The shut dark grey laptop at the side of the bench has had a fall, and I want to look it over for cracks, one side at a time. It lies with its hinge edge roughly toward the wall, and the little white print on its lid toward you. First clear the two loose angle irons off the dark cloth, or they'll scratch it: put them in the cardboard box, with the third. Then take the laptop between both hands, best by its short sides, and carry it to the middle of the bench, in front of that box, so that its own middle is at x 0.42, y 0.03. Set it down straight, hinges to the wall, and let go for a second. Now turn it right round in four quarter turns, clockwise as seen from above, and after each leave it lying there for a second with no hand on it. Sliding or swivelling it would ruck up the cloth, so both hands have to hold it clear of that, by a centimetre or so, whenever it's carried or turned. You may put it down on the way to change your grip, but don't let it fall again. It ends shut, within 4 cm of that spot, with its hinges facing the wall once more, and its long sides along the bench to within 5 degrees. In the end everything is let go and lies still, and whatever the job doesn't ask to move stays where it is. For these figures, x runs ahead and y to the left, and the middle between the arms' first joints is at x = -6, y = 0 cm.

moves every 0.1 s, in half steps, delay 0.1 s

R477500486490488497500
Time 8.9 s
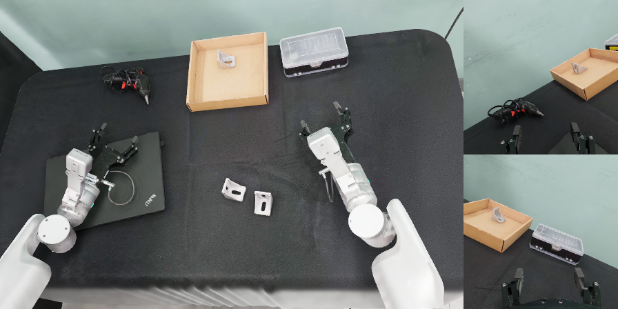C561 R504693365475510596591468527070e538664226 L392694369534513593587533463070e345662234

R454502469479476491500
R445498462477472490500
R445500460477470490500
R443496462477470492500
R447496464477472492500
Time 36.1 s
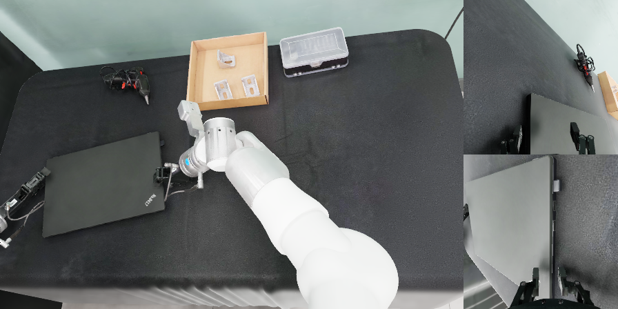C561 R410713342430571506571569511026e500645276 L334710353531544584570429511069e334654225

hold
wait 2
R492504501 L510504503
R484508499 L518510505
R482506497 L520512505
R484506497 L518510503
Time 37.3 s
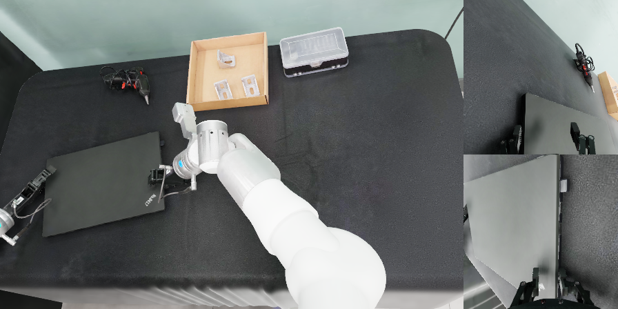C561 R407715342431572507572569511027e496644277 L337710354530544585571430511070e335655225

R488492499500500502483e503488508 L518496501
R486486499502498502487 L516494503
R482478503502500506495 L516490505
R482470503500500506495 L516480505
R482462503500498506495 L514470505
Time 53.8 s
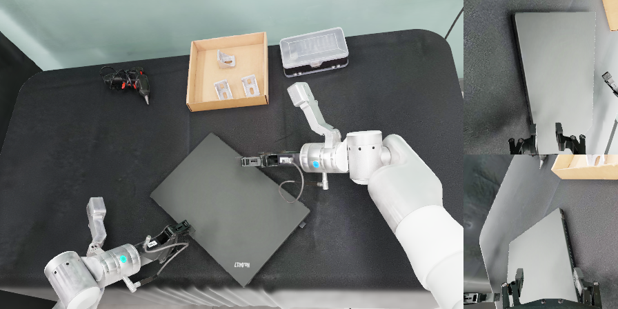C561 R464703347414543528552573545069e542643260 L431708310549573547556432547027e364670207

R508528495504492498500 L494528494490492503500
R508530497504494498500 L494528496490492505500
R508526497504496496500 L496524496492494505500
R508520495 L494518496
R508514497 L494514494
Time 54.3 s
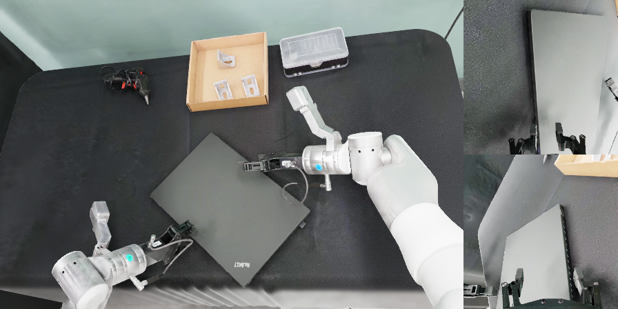C561 R464706347413542525549571550069e540643261 L431712310546575546553434553027e367671207

R508514497 L492512497
R508514497 L492512497
R508514497 L492512497
R504508498 L494512494
R502506500 L494508496
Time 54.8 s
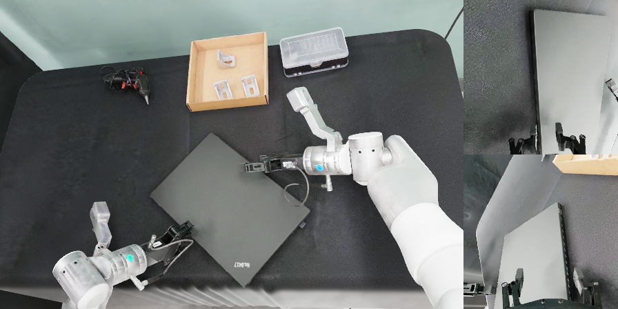C561 R465707347413543525550571551069e540643261 L431712310546576546554435554027e367671208

R502504498 L496506498
L498504498
hold
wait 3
R489510493 L506508504
R479518486500498500500 L513516509500498500500
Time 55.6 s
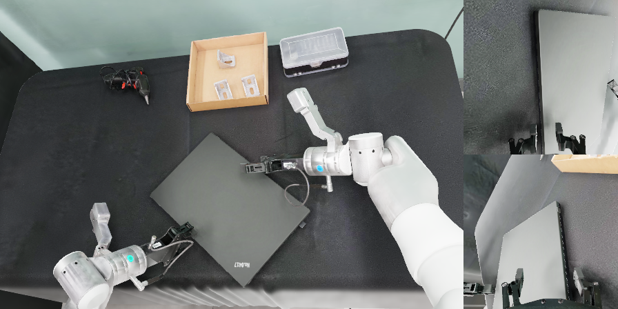C561 R465708346414543525550570550069e540643261 L430714310545577545554436555027e367671208

R479516484 L517512511
R483510487 L515506511
R489504491 L511500509
R491502491 L509498507
R493500490 L508496505
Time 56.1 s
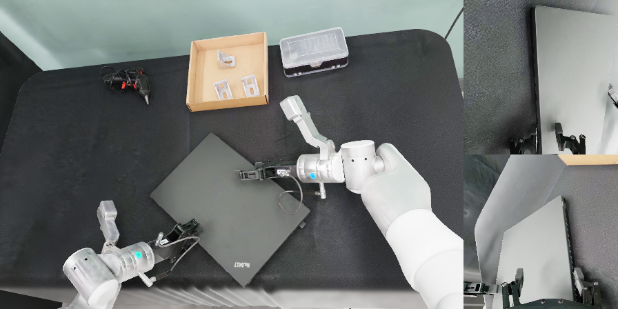C561 R461710344413543525550570551069e539645260 L433715312545577546554436555026e369672209

R493500490 L507494508
R491498491 L507494508502500498483
R489496491 L507492508502500498483
R487492491 L507486510502500498488
R485488493 L505482512504500498491
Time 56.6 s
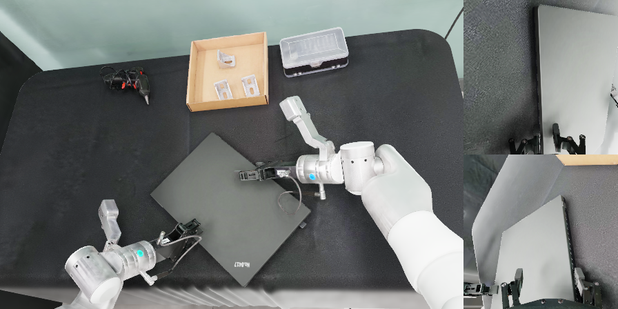C561 R461710344414545526551569551070e540644260 L433716312544578545555438556018e370672210

R485478493 L505474512504500496491
R486468495 L505464512504500496491
R484454497498496506500 L507452514506500496490
R482444501500496506500 L509444515506500496490
R482456501502498506500 L509456513506500496490
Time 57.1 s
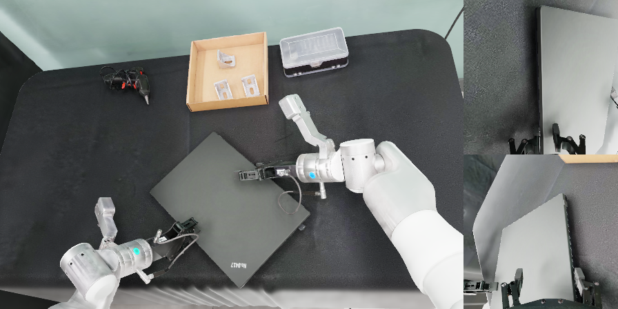C561 R462707343415546524552570549070e542643259 L432712312543579544555438556018e370672211

R482470501502498506500 L511472513506500496490
R484480497500498506500 L511480509506500496490
R484480497500498506500 L511482509506500496490
R484480497500498506500 L511482509504500496490
R482482497500496506500 L511482511504500494490
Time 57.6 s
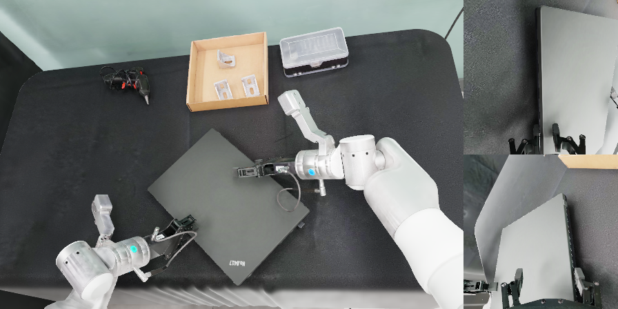C561 R462704343415546525552569549070e543642259 L432710312543579544555438556018e370673212

R484484497500496506500 L511482509504500494490
R484484497500496506500 L511482509506500496490
R484484497 L511482509506500496490
R482486497 L511482509504500496490
R482486497 L511484509504500496490
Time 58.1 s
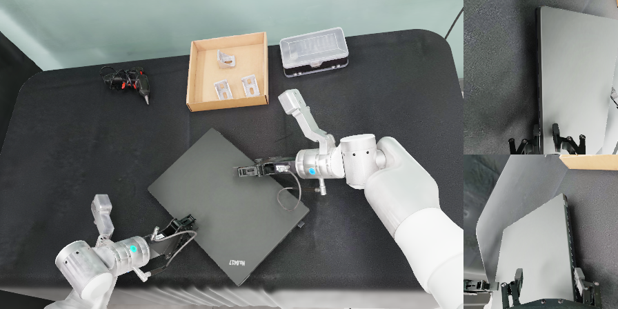C561 R462704343415546525552570550070e543642259 L432710312543578544555438556018e370673212

R484486497 L511484509504500496490e494500506
R484486497 L511484509504500496490
R484486497 L509484509506500496490
R484486497 L509484509506500496490
R484486497 L511484509504500496490
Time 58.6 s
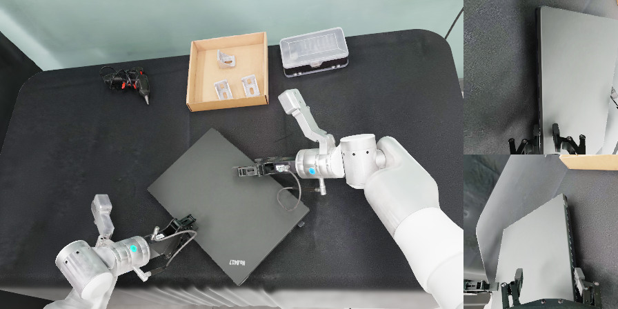C561 R462704343415546525552570550070e543642259 L432710312543578544555438556018e369672212

R484486495 L511482509504500496490
R484486495 L511482509504500496490
R484486497 L511484509504500496490
R484486497 L511484509504500496490
R486486497502504504500 L505484516504508496490
R488486497502512504500 L500484524504514496490
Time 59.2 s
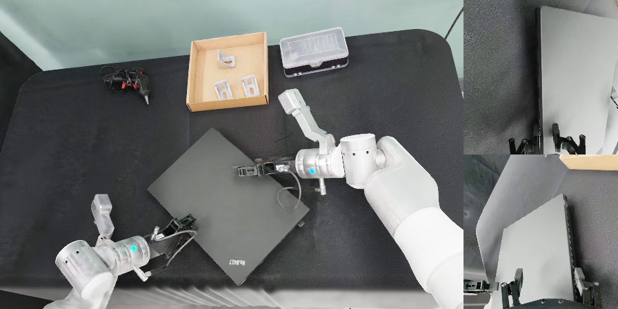C561 R462704344415546526552570549070e544643258 L432710313544579544555438556018e369672214

R492484495500522506500 L491484537506524496490
R494484494500530506500 L487484545506532496490
R493486492500532506500 L484482551506534498490e448484584
R493486490502530506500 L486482553504534496490e448476590
R491486489502530504500 L488482553504536496490
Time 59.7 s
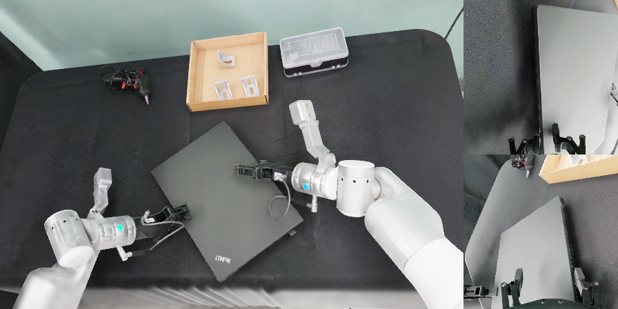C561 R463704344424546547563569535070e549645248 L428710320554578531567438541017e361670227

R491486491500532504500 L492482553504536496490
R491484491500532506500 L496480552504534496490
R489486491502532506500 L498480552504534496490e475456592
R487486491502532504500 L500482552504534496490e479448596
R483486489502530504500 L498482552504536496490
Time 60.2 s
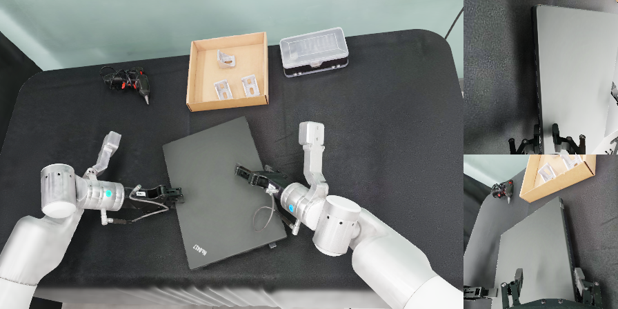C561 R465704343443545568571569514070e551649239 L424710330561578513576438518017e354661249

R481484491502530504500 L502482552502534496490
R481484493502532504500 L508480552502534496490e469380621
R475482492502524506500e471534486 L503478544504528496490e470368608
R469482490502514506500e473530488 L499480536504524498490e495382591
R472494496504506506500 L504492526502514498490e510430555
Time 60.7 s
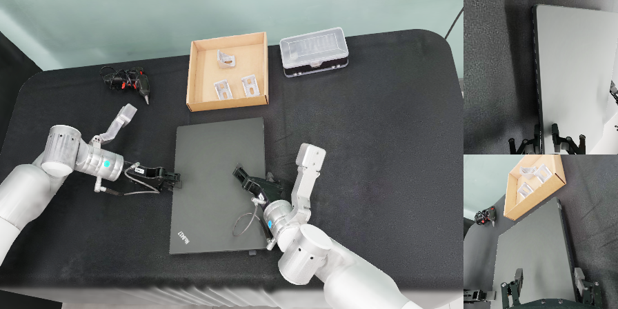C561 R465705341464546581572569493070e547655235 L422711340563577496577437497016e350642271

R478508500504500504500 L509504515
R488514501 L518512503502502496504
R490510501 L520510501502500494490
R492504503 L518504501500500494494e505486512
R492500503 L514500501500500494494e503480514
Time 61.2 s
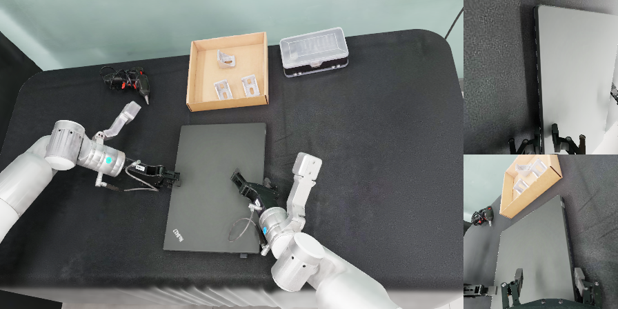C561 R463709340465545582571569492070e544658234 L420715342562578494578438494016e352635278

R496496502 L506492504502502496511
R504498502 L502492502502500496511
R510496499 L494492502500500496508
R518496499 L486494501e492480507
R524484496 L478484502e482470505
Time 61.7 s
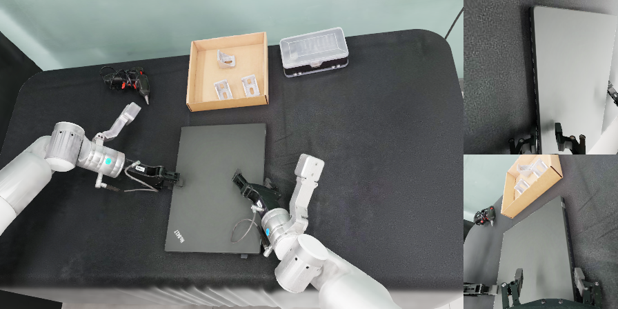C561 R464709340463544582570571494070e545657233 L420715342564576494576435493025e351633278

R530478496 L472472502
R524488498488492499500 L482474501512490497505
R518502501478482498500 L492484501522480496505
R521498507478478496488 L496490494524476494511
R523500508476478496488 L502488496523478492509
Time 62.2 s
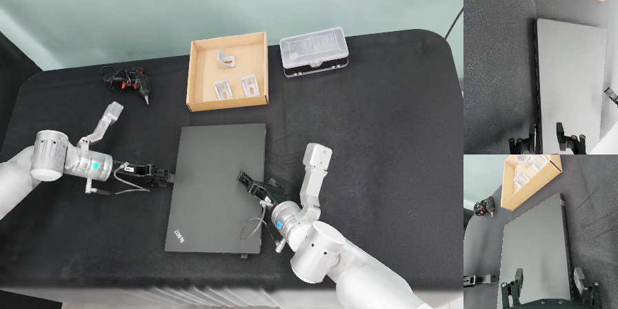C561 R467706338455552573571571493068e550652234 L417710343565575509576435494031e341629273

R523506508476478496484 L504492494524478494513e452498453
R523508508476480496490 L508494495524478494509
R517512507476480498486 L509498491524478494514
R513514509476478498491 L509500491524478494510
R509514507476478498486 L511500491524478494514
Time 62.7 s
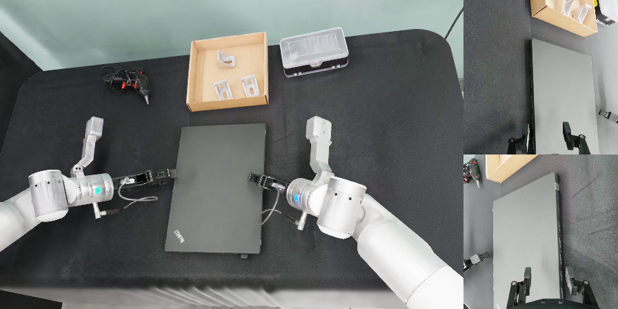C561 R469709337442567547573568493046e551647242 L418708344564566540574433494051e331630262

R509512507476478496491 L512500493524478494509
R508514505476478496487 L511500491524478494513
R506514506476480498491 L509500491524478494509
R505512508476480498494 L509504487522478492505
R501508510476478498500 L509510485522478492500
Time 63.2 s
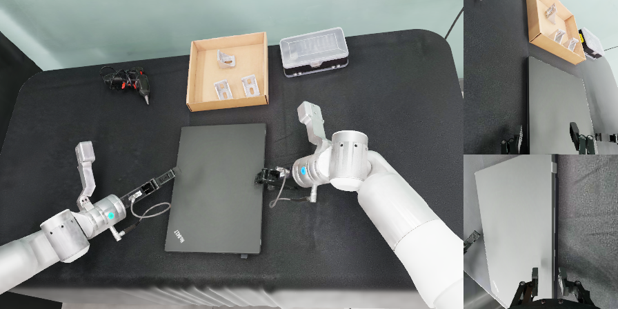C561 R470712336436575517575566493028e545645254 L419707345554550567572430494068e329635256

R501502512486488497500 L509510485512488497500
R503500512 L507508487
R506504502
R506506500
R504504500
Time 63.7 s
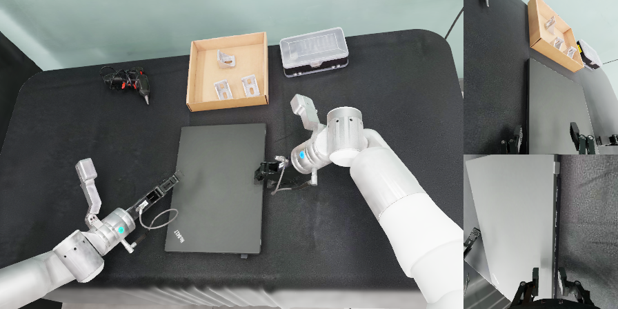C561 R469712337436576506576565493027e539643262 L420708343550544575571430494069e330638254

R504504500
R504504500
hold
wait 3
R496508500 L512508499
R490516501500498500500 L522518498
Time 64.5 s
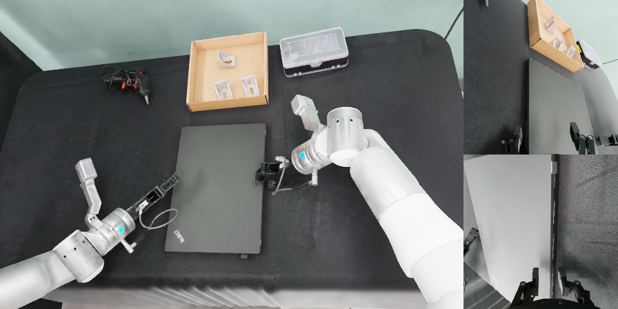C561 R470713337436577506577564493027e539643262 L420708343550544575571430494069e331639254

R482514499 L524520496
R482510499e497486514 L518516495
R486504501e503480514 L512508497
R496502500 L512504497
R498500500 L514502495
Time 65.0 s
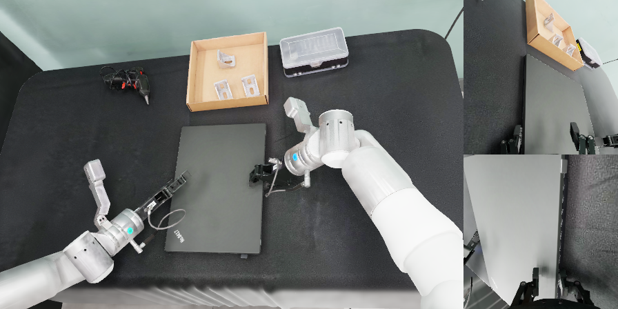C561 R466715337436576505576564494026e537642265 L424710343550543575571430494069e333641256

R496498500 L516500495
R494496500500500500483 L516498495
R492494503500500500483e505482510 L516496495
R490488503500500502488e505478512 L516494495
R488482507500498504493 L516490497
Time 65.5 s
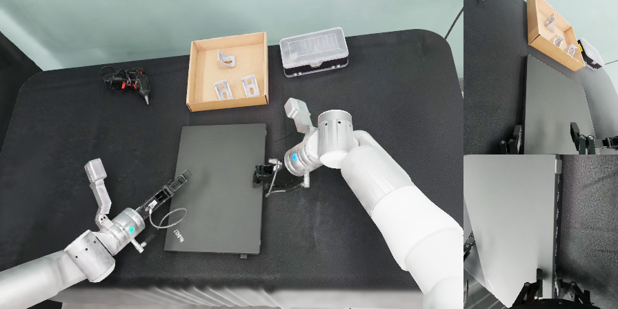C561 R467716337438578505578562493017e538640266 L424710344549544575572430495069e333641256

R488472507502498506493 L516480497
R488464507502500506493 L516470499
R488452507 L514458501
R487446509 L514448503
R487456509e508480505 L514458505504500496500
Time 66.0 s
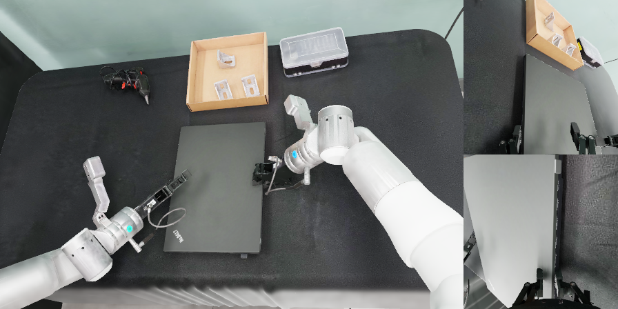C561 R467712337438578504578562493016e539637266 L424707343548546574572431496070e332640256

R487472509e504484506 L514472505504500496500
R488482505 L514482501
R486484505 L514482503504502496500
R486484505 L514482503504502496500
R486484505 L514484503504502496500
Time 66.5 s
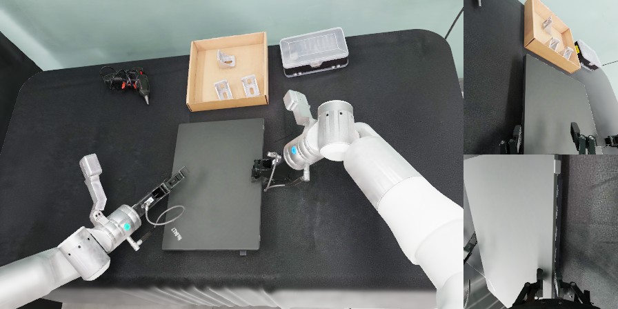C561 R467709338438578505578563493016e540635266 L424705343548546575572431497070e331639256

R488486503 L514486501
R488488501 L514488499
R488490501 L514490499
R488490501 L514490497
R488490501 L514490497
R488490501 L514490497
R488490501 L514490497
R488490501 L514490497
R488490501 L514490497
R488490501 L514490497
R488490501 L514490497
R489490493500506504490 L518490499502510498500
R491490485500514504490 L520490501502518498500
R490492469500524504504 L524490502502528496500
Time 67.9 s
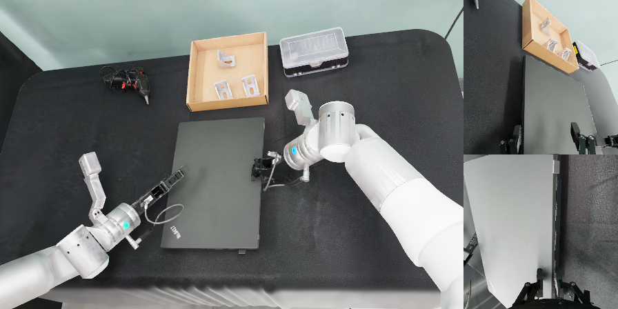C561 R467709338438578508577563490016e542635265 L425704344550545574572430494070e331638256

R489490459500530504500 L526490502502536496500
R489490453500530504500 L530490502502538498500
R485490453500530504500e533526435 L532490502502538498500
R485490455500532504500e523532434 L536490501500538496500
R483492455500532504500 L538490501500538496500
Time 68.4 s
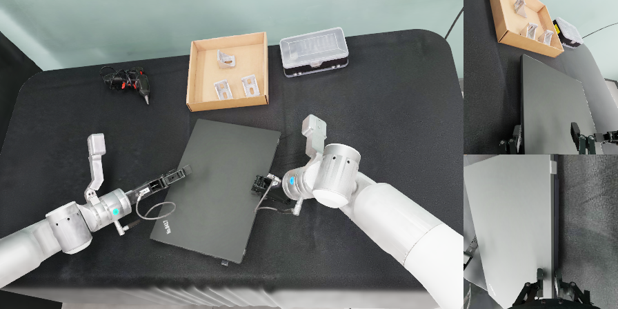C561 R467709329443578525572563469016e552638251 L427704346569545557567431474070e332635260

R483492455502532504500 L540490497500538496500
R481490457502532504500 L542490495500538496500
R481490459502530502500e500532452 L544492493500538496500
R479490463502530502500e493540454 L546492493498538496500
R475490464502532506500 L546490493498538496500
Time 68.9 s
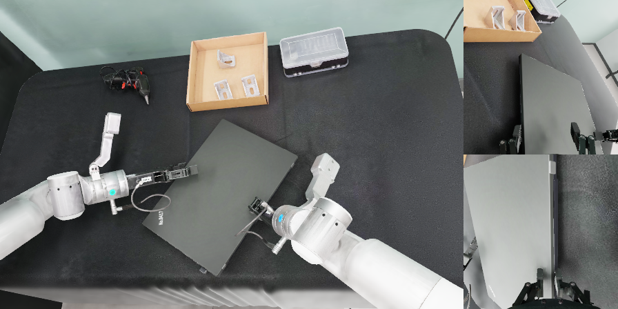C561 R466709319454578542559562449015e556643239 L433704347583545533556431454070e338633268

R473490466502532504500 L547490489498538494500
R476488476502524502500 L541492489498530494500e551506534
R479488482502518504500e478534478 L537494487498522496500
R484500495504508504500e480532477 L529504488498512494500
R486514503 L523516488498506494500
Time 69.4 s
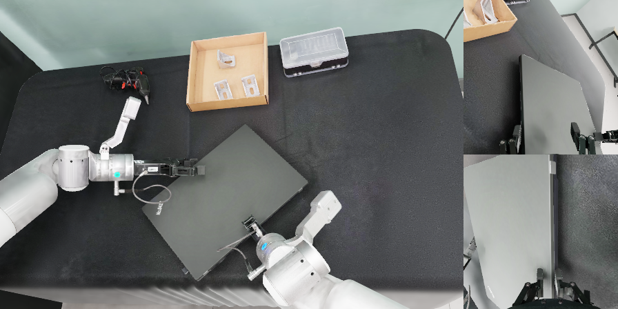C561 R463709311464578551545562436015e553649233 L438704347588545513544431442070e349634277

R495516508 L517524485496504496500
R497512510 L515522485496504496500
R497506508 L513516487496504496500
R496502506 L511512487496504496500
R500500502506500500514e495510482 L508508493
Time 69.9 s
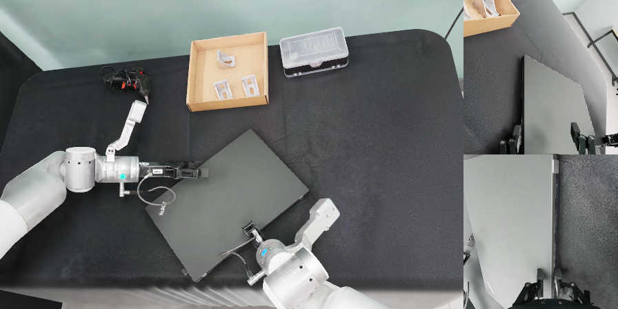C561 R462715310464578551544563435015e551652230 L438709347589545511543430442070e353636278

R504498498504500500512e498508478 L504506498
R505494492502500502508 L498502504
R507496485 L489500513
R511478479510486499500 L484478525490486503500
R516462471518474497500 L480462534482472507500
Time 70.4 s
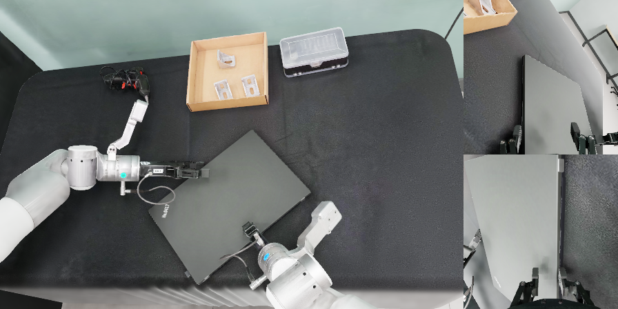C561 R462712309461575554544566439027e552652227 L439708348590543510541428444070e355636278

R524460502522470494509 L470462502479468510490
R525464534522470494509 L468472468479470510490
R525478534514484495506 L474492468486482505493
R527496542512488495508 L473508458486484505492e455506455
R524502554516480495508e499500510 L466518444480478507493
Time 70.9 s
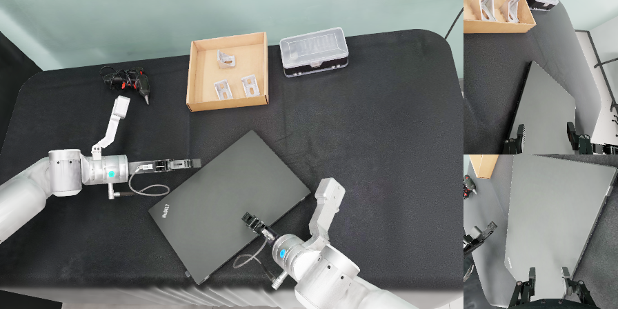C561 R465702312449566555556574462037e559643226 L435699346584550522554424465059e340632271

R530504556516482495505 L466518444482480507495
R526502556514482497508 L466518444484480507491
R527504562516478495507 L465518436480476507492
R526502556514484495505 L464522444482480507495
R526502554514484497509 L468520442484480507492
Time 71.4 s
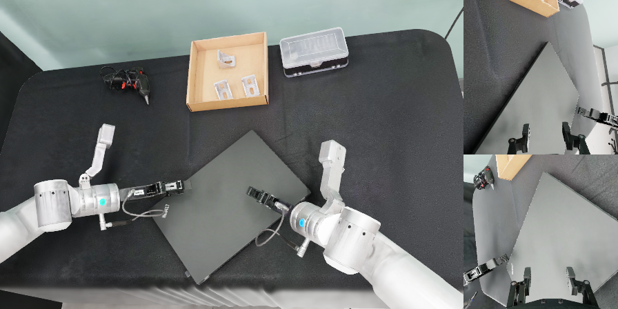C561 R469701327440559554562577485049e558643231 L429701333577557530562423487046e329631259

R524502558516478497508 L463518437482476507493
R526506552514484495505 L466520440482482507495
R524504550514484495508 L466520440482480507492
R522506553516478495507 L465518434480476507492
R524504552514484495505 L467520436482480507495e479490455
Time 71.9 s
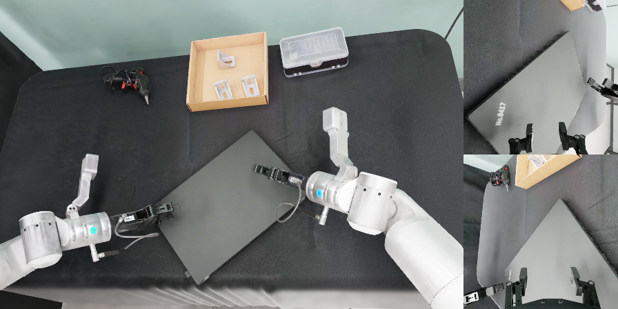C561 R474699340431551550563577508061e555644239 L424702319569564536565425509035e322628249

R521512547512484497507 L470524442482482507493e483496461
R519518539512482497506 L474526446482482505494
R519518535510486495500 L474526452484484507500
R516516525508490495500 L477524462486488507500
R511524511508490495500 L484528477488488505500
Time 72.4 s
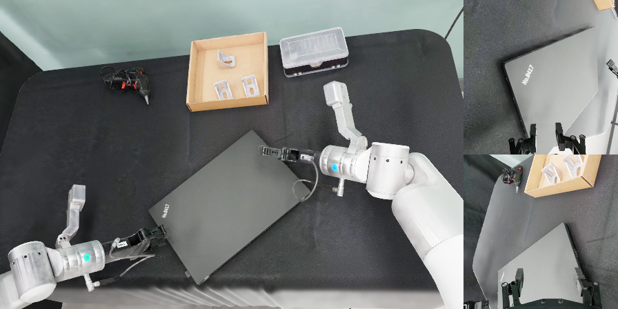C561 R477699350423546545561575526069e550644248 L419705308561570537565429528027e319626242

R508532499508490495500 L489532489488488505500
R506532494506492496500 L493532492488490505500
R506530494504494496500 L492530495490492505500
R506528496504494498500 L492530495490492505500e507522491
R506528496504494498500 L489530493490492505500e507524489
